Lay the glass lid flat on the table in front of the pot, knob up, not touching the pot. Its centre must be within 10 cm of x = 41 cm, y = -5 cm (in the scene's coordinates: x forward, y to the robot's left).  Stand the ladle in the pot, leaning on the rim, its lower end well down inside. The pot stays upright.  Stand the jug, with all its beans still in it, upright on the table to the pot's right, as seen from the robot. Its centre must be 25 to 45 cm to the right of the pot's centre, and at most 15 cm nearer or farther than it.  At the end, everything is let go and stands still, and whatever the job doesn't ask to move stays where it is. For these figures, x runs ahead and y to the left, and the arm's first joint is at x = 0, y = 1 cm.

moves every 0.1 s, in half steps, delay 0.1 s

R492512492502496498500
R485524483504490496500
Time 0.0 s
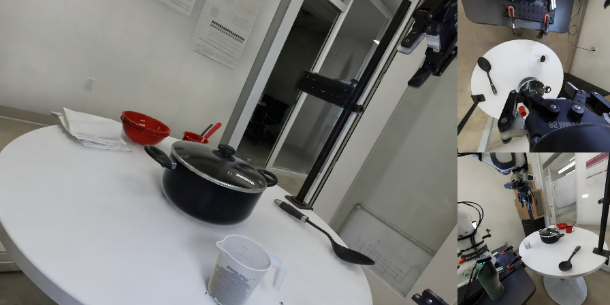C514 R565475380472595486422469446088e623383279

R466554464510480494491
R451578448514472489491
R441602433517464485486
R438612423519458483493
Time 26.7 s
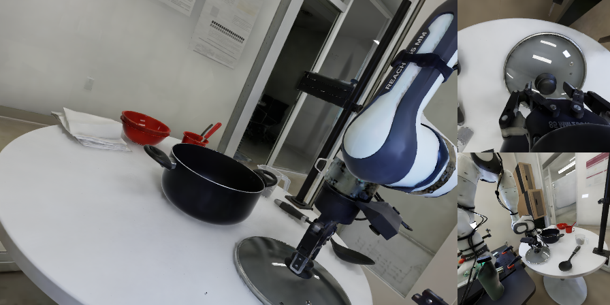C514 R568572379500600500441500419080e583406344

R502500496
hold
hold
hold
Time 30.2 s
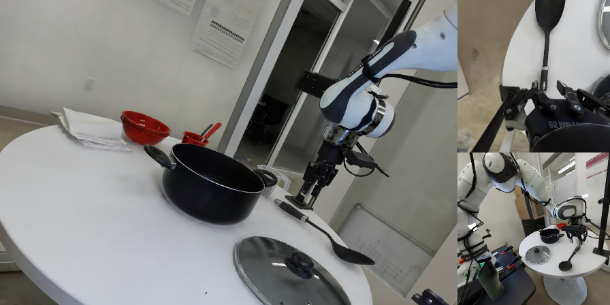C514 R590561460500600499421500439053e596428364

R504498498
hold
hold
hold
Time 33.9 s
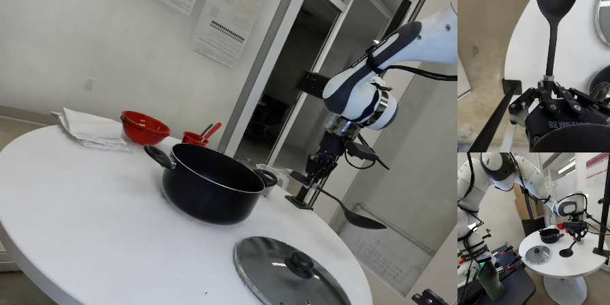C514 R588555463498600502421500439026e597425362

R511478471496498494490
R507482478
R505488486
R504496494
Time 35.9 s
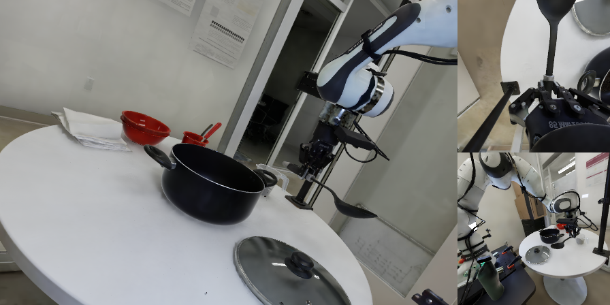C514 R580549460501600502412501453026e592421359

R379470518510564504490
R383470518510566504490
R385472519510566504490
R385476518510566504490
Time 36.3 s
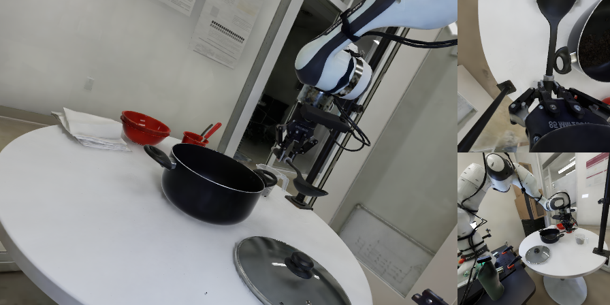C514 R559544462502600508401503487026e580421355

R383478518510564504490
R386490509518560501490
R390500501528558499490
R409522488544546492490
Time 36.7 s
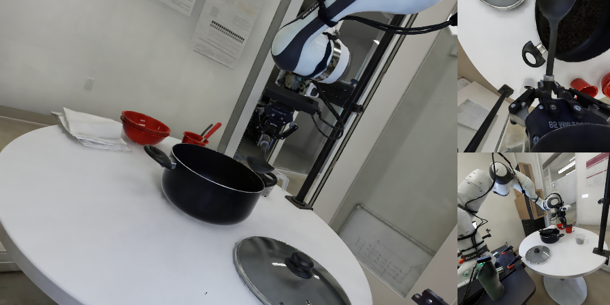C514 R543540463504599513401502515026e571423352

R427540477555534487490
R458550468555520483490
R482552463549510484490
R503544472533504488490
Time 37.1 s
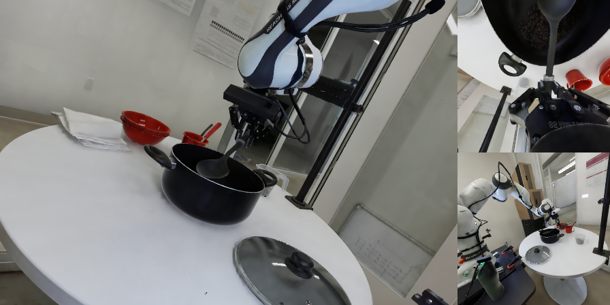C514 R528545460514592537407500536026e554428341

R513534481522502493490
R518528489512502497490
R516524493506502500490
R514514497
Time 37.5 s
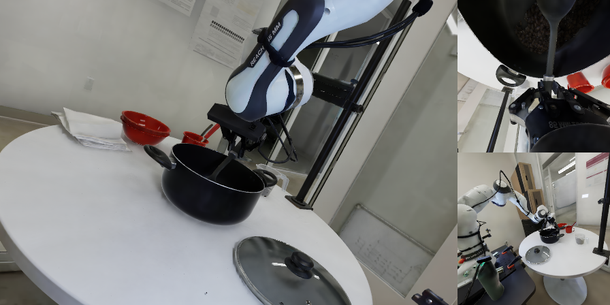C514 R527552456519586547407500537026e546434335

R510506498
R508498500502498500527
R506496498502498500527
R508498498502498500527
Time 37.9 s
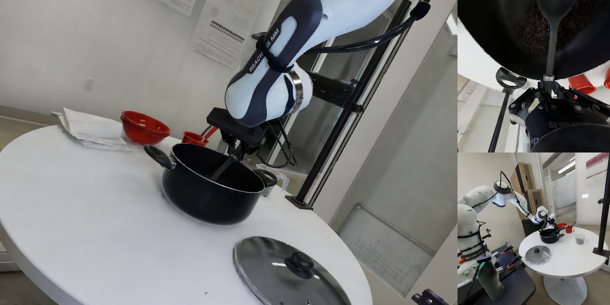C514 R527553456519586547407500538027e545435335

R508498498502498500525
R508500496500500500516
R506500496500500500506
R502500496
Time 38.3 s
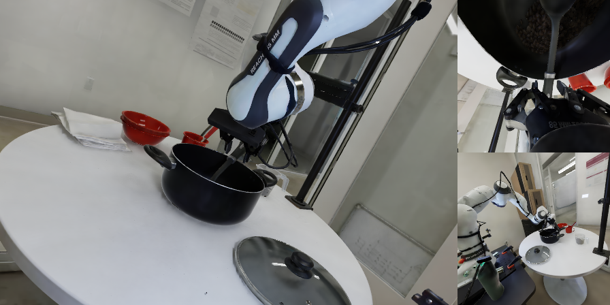C514 R528553456519586548407500537053e545435335

hold
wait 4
R498484492
R493470484
R491442472498500500508
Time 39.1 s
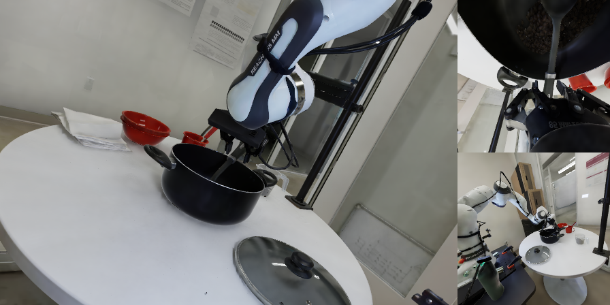C514 R528553456519585548407500537052e545435334

R486420463498500500508
R490396456496500500526
R494382454494502500519
R500396458494502498525
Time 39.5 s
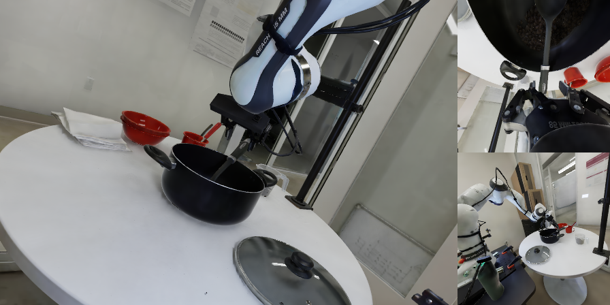C514 R525542454518584551407498536068e545428329

R502414464492500498516
R507450472492500498506
R507476480494500498500
R507492488494498496500
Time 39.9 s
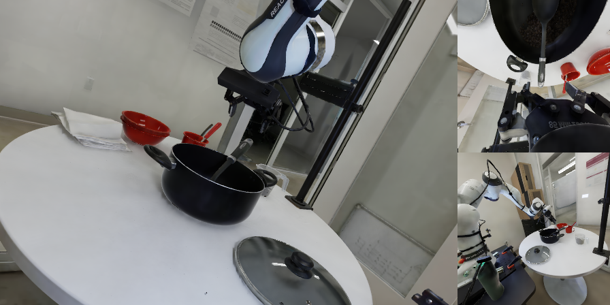C514 R524529450518585550407497538088e547419323

R508498492496498496500
R504498494496498496500
R502496494
R500494496
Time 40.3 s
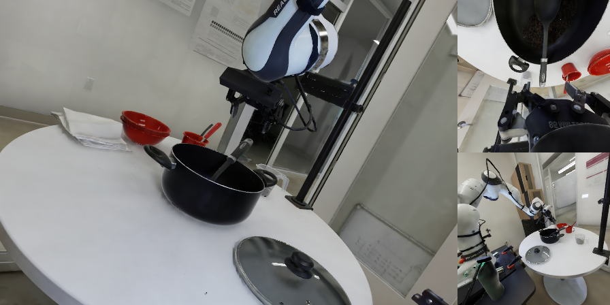C514 R525530449518585549407498538088e548418323

R498494496
R498494498
hold
hold
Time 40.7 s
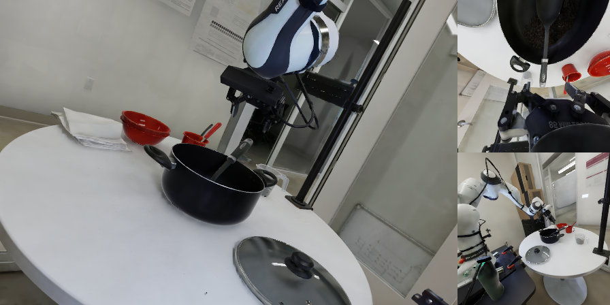C514 R525529448519586548407500537088e548417323

hold
hold
hold
hold
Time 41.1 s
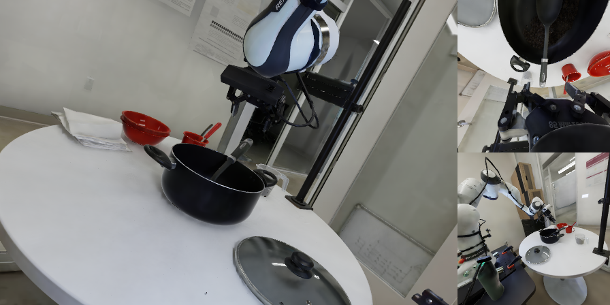C514 R525528448519586548407500537088e548417323

hold
hold
hold
hold
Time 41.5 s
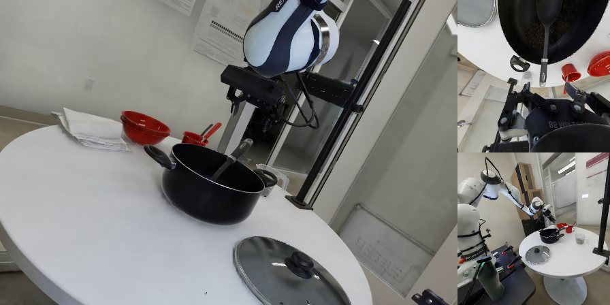C514 R525528448519586548407500537088e548417323

hold
hold
hold
hold
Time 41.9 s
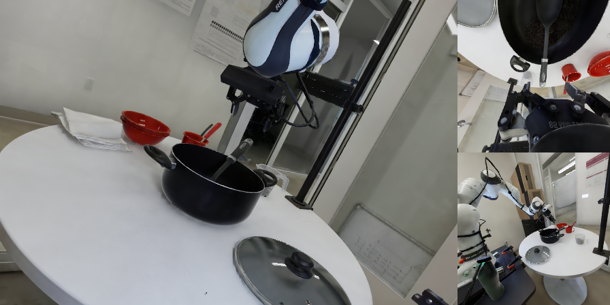C514 R525528448519586548407500537088e548417323

done
